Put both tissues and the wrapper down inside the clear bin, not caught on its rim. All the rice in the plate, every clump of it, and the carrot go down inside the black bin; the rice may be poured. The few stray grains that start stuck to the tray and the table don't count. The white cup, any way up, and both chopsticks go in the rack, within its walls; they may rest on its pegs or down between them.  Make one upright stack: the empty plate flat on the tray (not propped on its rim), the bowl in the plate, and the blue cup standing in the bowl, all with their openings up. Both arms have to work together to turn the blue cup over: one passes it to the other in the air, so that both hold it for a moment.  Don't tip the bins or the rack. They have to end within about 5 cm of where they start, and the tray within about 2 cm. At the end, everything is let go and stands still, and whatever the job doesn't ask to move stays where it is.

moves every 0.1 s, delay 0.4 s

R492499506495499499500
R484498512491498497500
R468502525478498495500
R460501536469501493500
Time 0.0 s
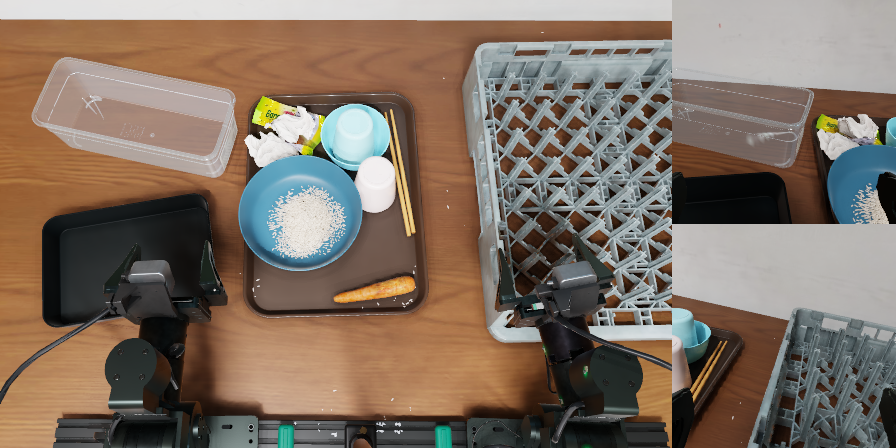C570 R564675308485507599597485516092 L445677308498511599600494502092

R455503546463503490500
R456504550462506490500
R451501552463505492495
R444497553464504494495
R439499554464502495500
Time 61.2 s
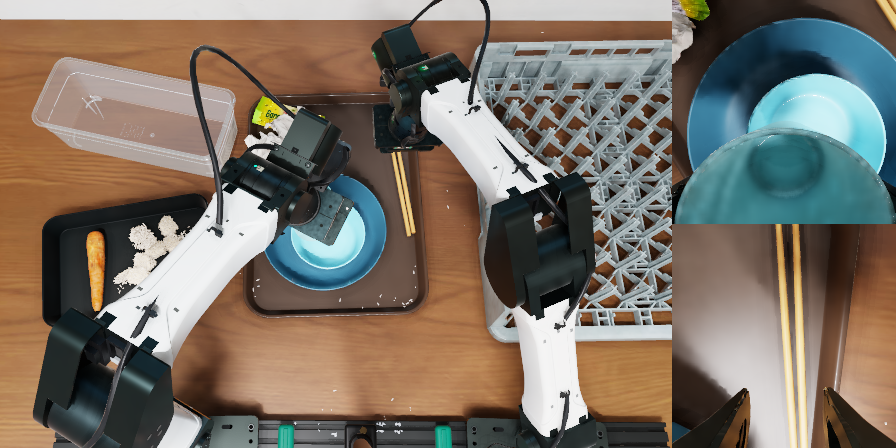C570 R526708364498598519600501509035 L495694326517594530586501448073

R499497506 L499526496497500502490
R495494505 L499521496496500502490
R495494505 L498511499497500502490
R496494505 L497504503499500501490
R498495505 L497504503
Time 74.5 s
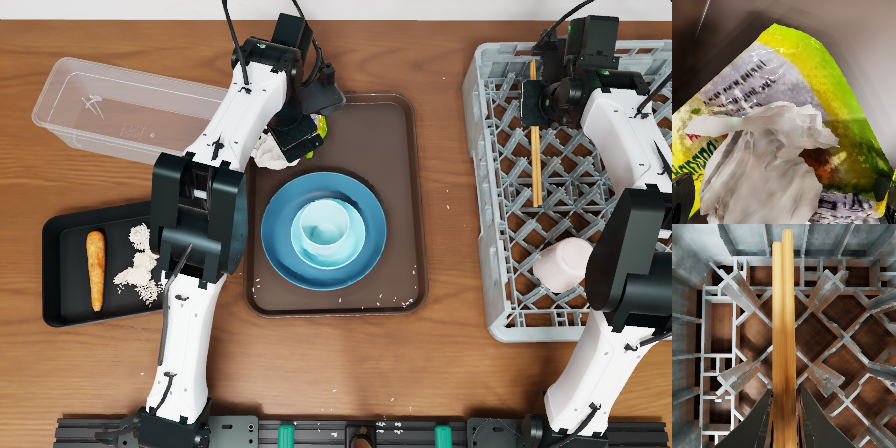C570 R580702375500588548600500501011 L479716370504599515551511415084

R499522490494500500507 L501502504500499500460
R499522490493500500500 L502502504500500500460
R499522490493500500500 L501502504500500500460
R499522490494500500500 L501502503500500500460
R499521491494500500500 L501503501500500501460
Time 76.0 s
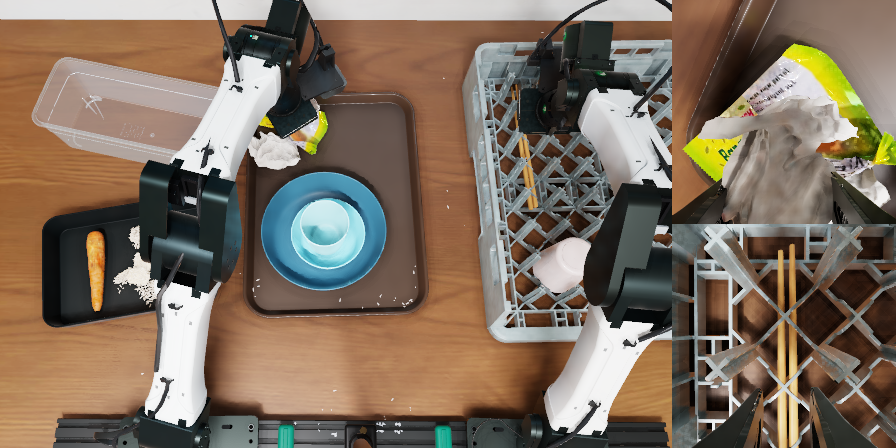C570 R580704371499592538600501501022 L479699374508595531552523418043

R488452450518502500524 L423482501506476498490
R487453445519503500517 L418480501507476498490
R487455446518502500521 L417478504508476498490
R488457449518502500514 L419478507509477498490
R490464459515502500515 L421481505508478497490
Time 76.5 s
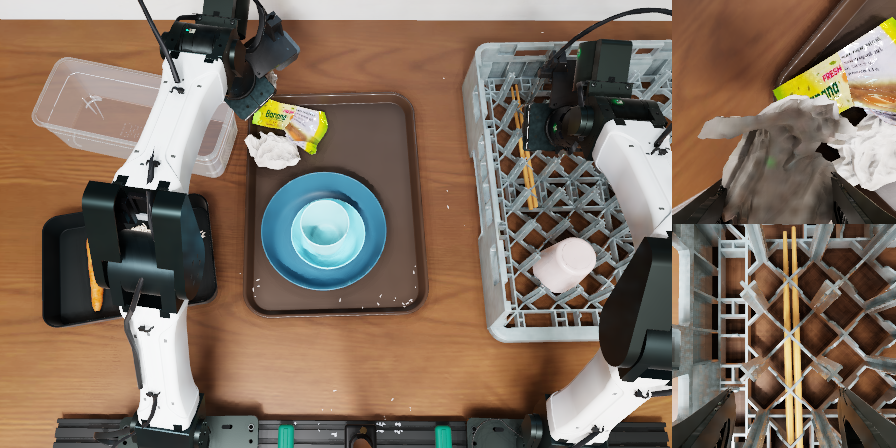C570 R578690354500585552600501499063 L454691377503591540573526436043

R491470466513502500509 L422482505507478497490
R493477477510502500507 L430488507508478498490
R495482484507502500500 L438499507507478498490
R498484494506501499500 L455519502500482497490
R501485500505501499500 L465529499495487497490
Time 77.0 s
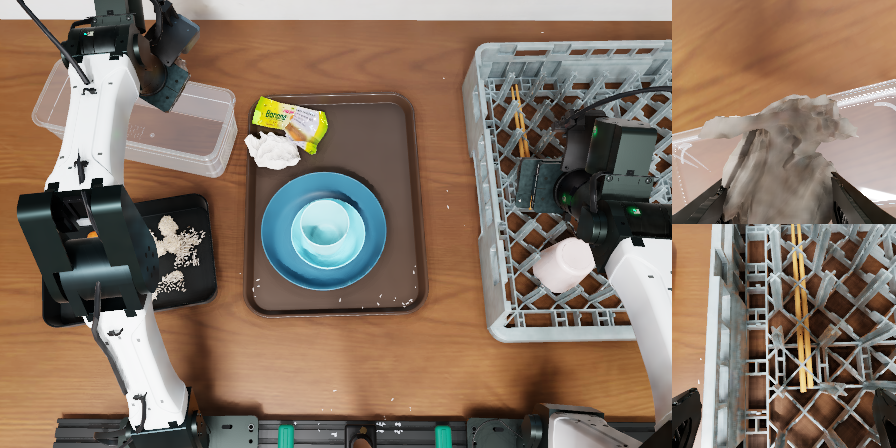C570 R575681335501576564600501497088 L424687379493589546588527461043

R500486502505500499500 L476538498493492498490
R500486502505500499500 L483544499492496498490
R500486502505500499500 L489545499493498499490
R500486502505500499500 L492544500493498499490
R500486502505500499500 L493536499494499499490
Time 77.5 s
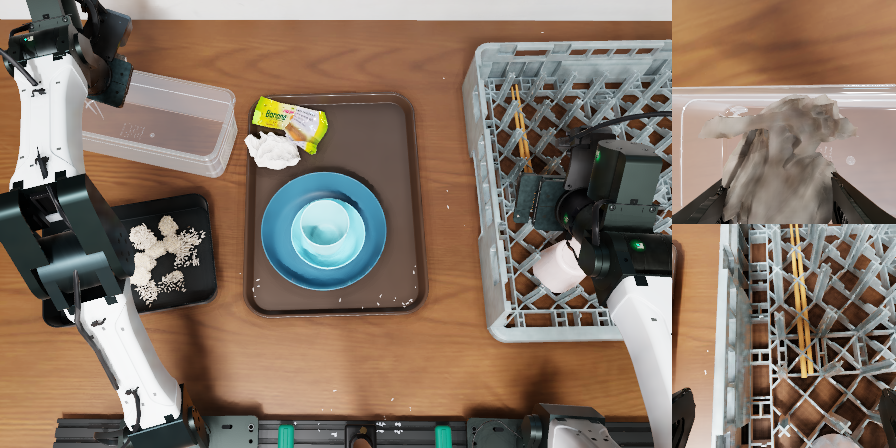C570 R575679331503575567600501495091 L406695380487590542595523479043

R500486502505500500500 L493529500496499500490
R500488502504500500500 L493518500498499500490
R499492502 L492509501499498501490
R499494502 L496500503501499501490
R500495502 L500496503502500501490
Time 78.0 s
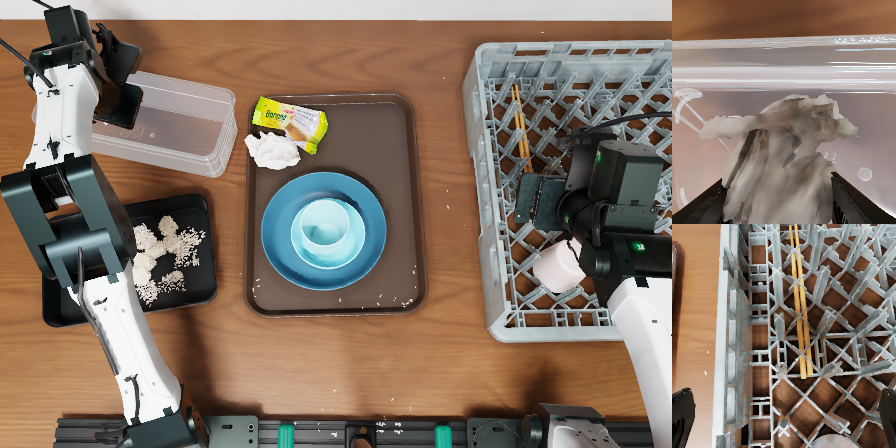C570 R575677331503573568600500495091 L406716379491595530596517477043

R500495502 L500495502
R500496502 L500495502
R500496502 L499496501
R500496502 L499496501
R500497502 L499496501
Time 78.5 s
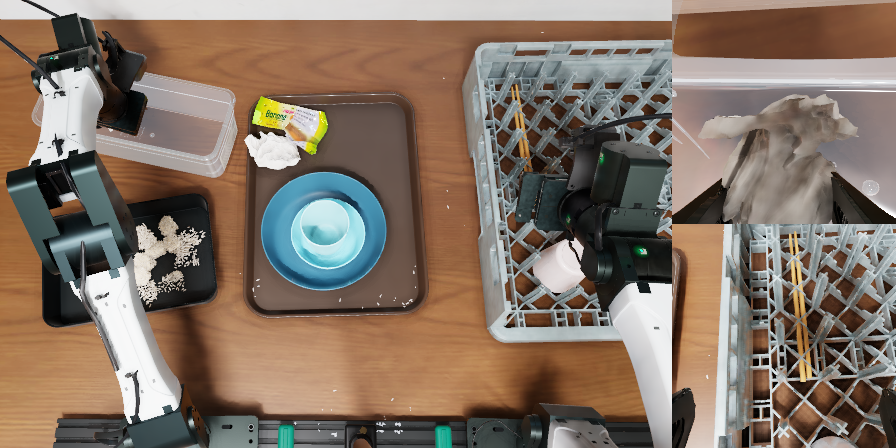C570 R575676331503572569600500495091 L406718379491595529596516477043

L499496501
L499496500
L499497499
L500497499
L500496499
L499495499
L499495500
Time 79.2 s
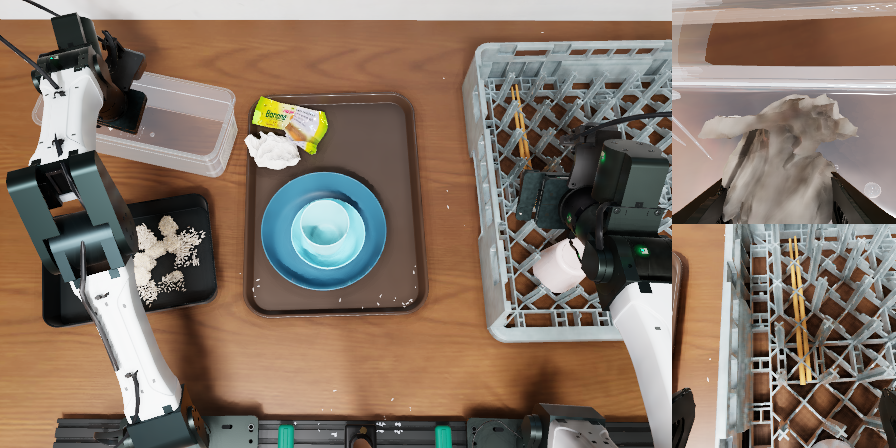C570 R575675331503572570600500495091 L406718380491595530596517477043

L499494500
L499493501
L499493501
L499495501
L500498500
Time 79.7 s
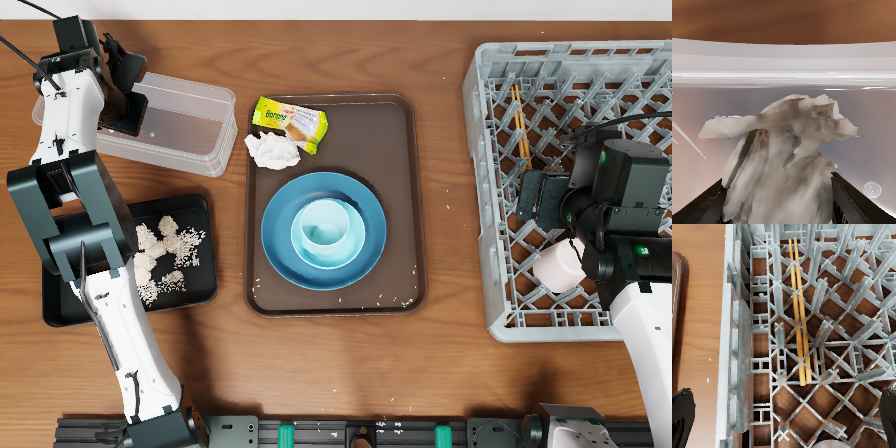C570 R575675332503572570600500495091 L406718379491595530596516477043

hold
hold
L500500500499500500516
L500500500499500500516
L500500500500500500514
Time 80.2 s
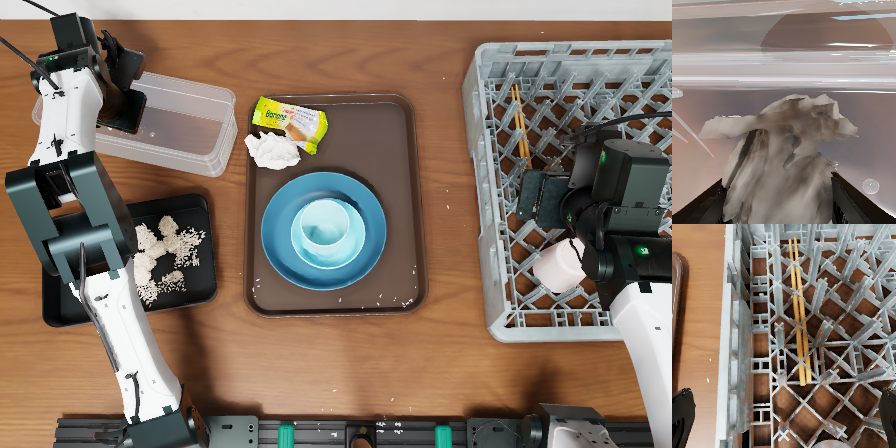C570 R575675332503572570600500495091 L406717379491595531596517477043

hold
hold
hold
L499485503502500501500
L498471505505500502500
L504459506507500502500
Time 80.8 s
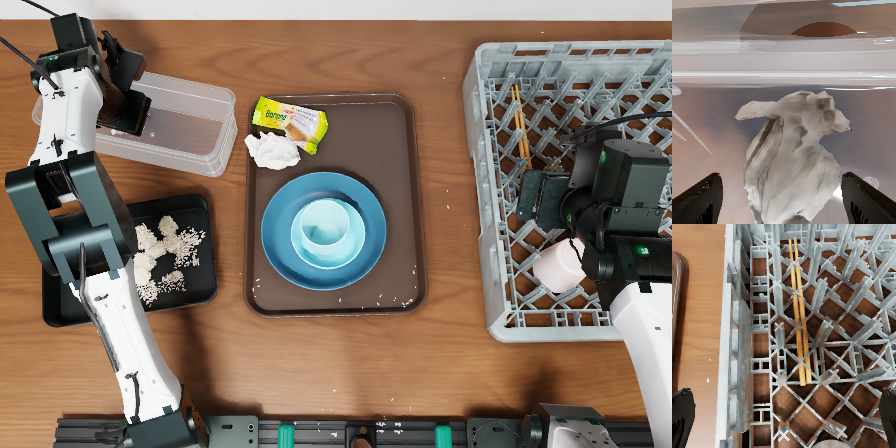C570 R575675332503572570600500495091 L406716379491595530596517477057

L510450506510501503500
L520451502508510504500
L531460496504520506500
L545476489499532508507
L555488483494541510507
L567491480492546511507
L575489479493549512500
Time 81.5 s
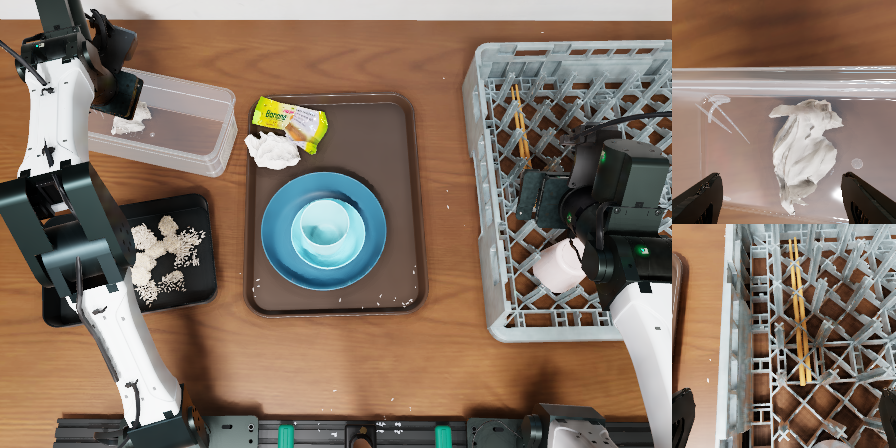C570 R575675332503572570600500495091 L410696380488590541592526471059

L578486478494550512506
L577485477495550512505
L574480480497549513507
L573477483498548514505
L567487485496548514506
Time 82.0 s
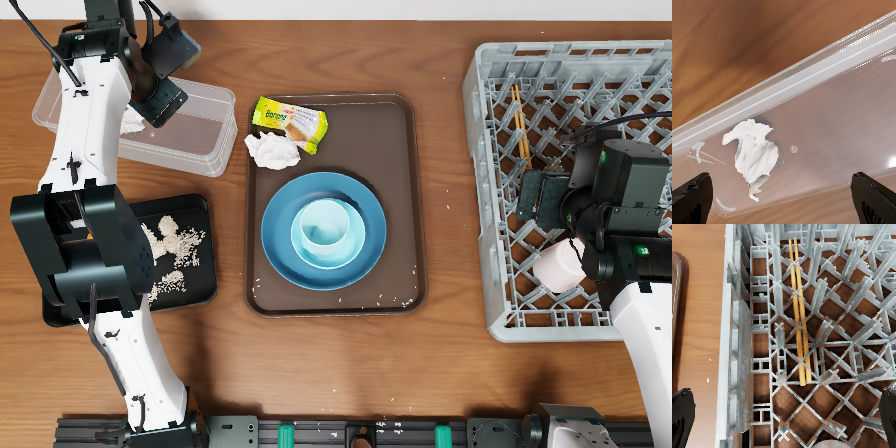C570 R575675332503572570600500495091 L434689374496592539563533430069

L561494490496548513500
L545506494495542512505
L534520496493536511500
L521542498488523509500
L514555498485513507500
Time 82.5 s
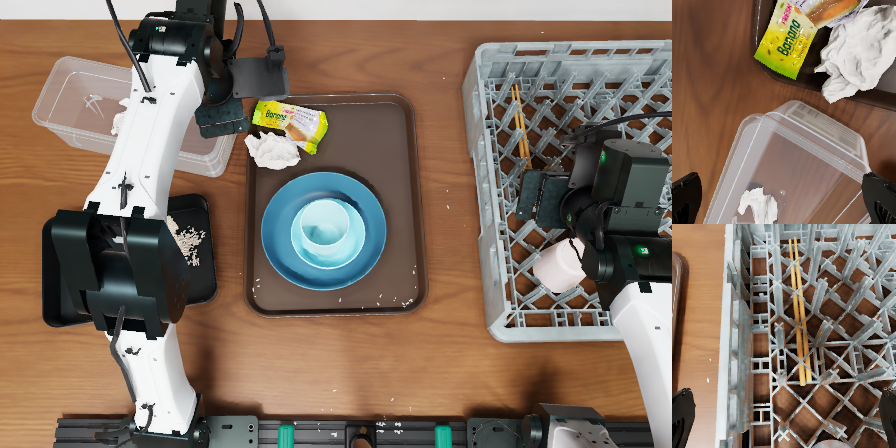C570 R575675332503572570600500495091 L463680365504594534505534406079

L508561500485506505500
L505562501486504504500
L504554501488503503500
L505547501490503502500
L505536501492503501500
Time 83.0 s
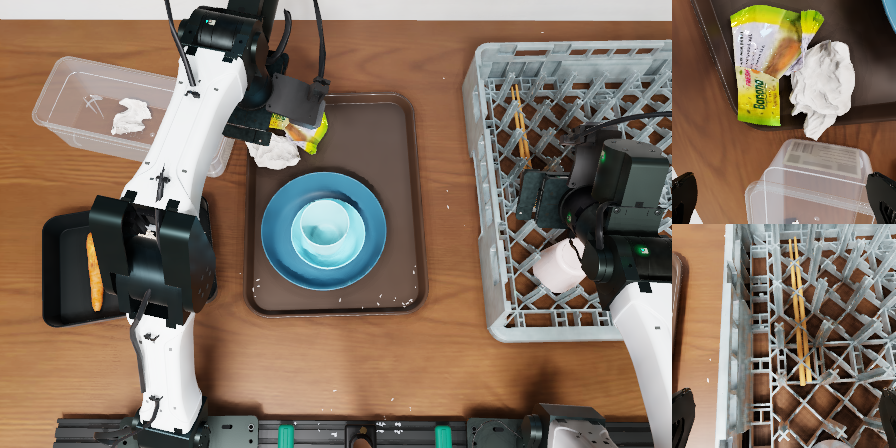C570 R575675332503572570600500495091 L472691364503598521476521405081

L505528501494503501500
L502521501495502500500
L498517499496502500500
L499516499496502500500
L500517498496502500500
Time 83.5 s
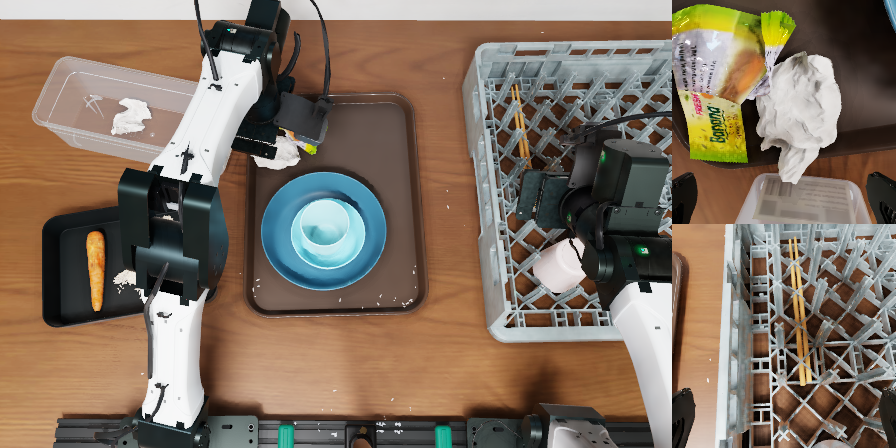C570 R575675332503572570600500495091 L472701364501599512476512404081

L501516498496502500500
L501516498496502500500
L501517498496502500500
L500517498496502500500
L501516498496502500500
L501513498496501500500
L501508499
hold
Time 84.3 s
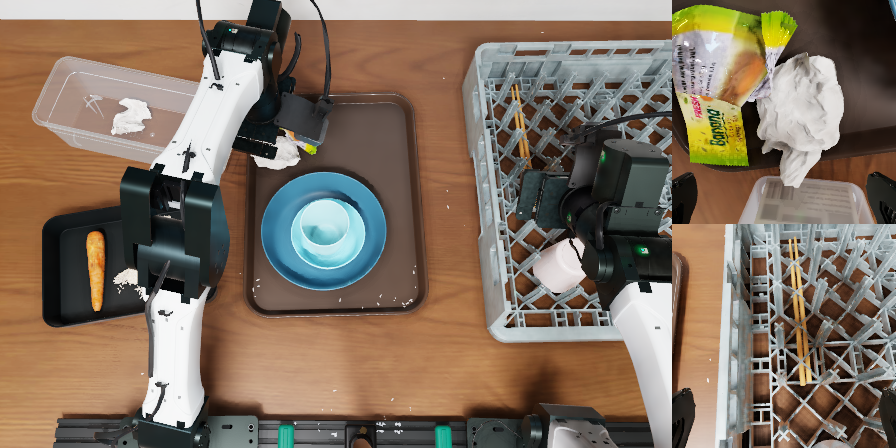C570 R575675332503572570600500495091 L472703364501599511474511404081

L501497501
L501496501
L501496501
L500497502
L500498501
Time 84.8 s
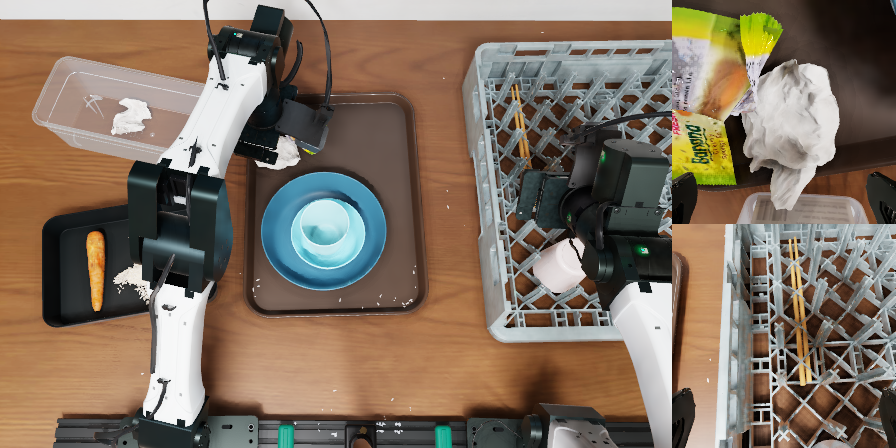C570 R575675332503572570600500495091 L472706363500600508473508404081

hold
hold
hold
L497508500498500500500
L496517500496499501500
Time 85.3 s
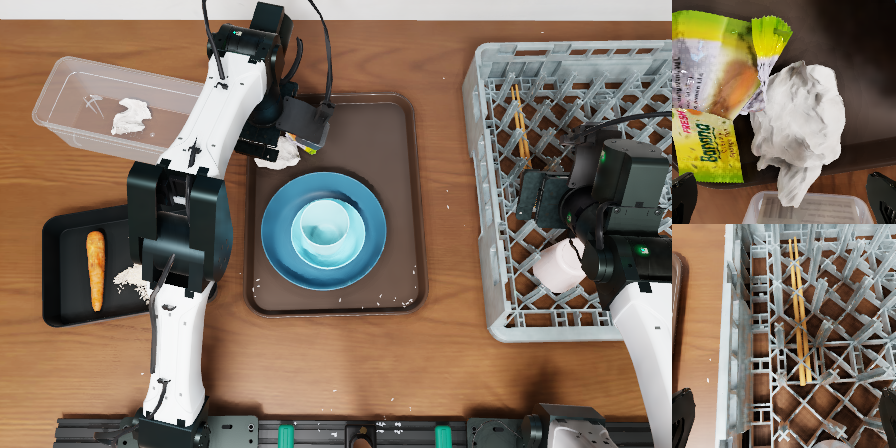C570 R575675332503572570600500495091 L472706364501600509473509404081

L494530500494499501500
L493540500493499502500
L494538501494500501500
L496533503496500501500
L498521505
L498513506
L500506501500500500500
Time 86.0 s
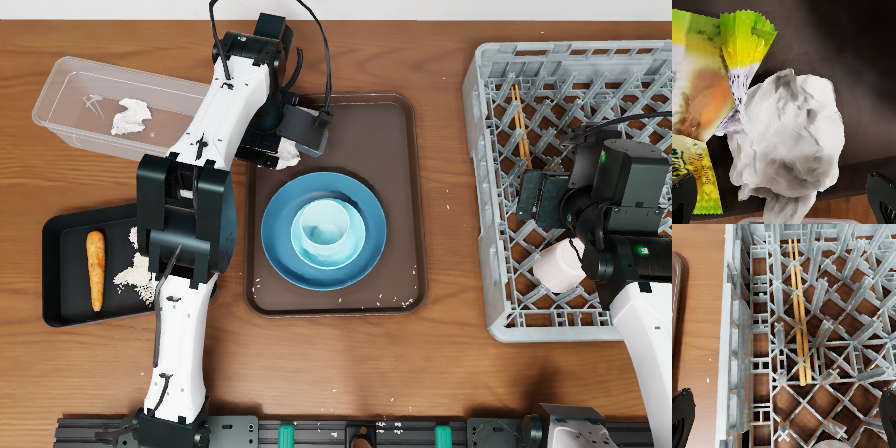C570 R575675332503572570600500495091 L471716362499600500474500403081

L501504496
L501504496498500500460
L501504496498500500460
L501504497499500500460
L501504497499500501460
